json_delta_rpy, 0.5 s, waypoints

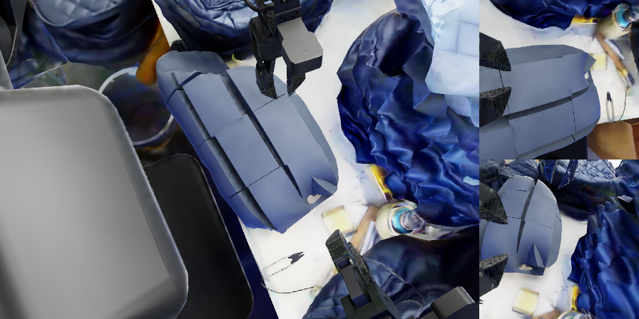R 336 -116 239, 15 72 -67, 35 -68 -65, 41. L 356 172 199, -3 -39 -92, -100 5 0, 23. Camera 179 -51 1001, 7 16 -98, 92 -38 0

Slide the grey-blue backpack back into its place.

{"right": {"position": {"x": -0.2, "y": 0.0, "z": 0.0}, "rotation": {"roll": 0.1, "pitch": 0.0, "yaw": 0.0}, "grip": 0.45}, "left": {"position": {"x": -20.4, "y": -15.6, "z": -17.6}, "rotation": {"roll": -0.1, "pitch": 0.4, "yaw": -0.3}, "grip": 0.25}}
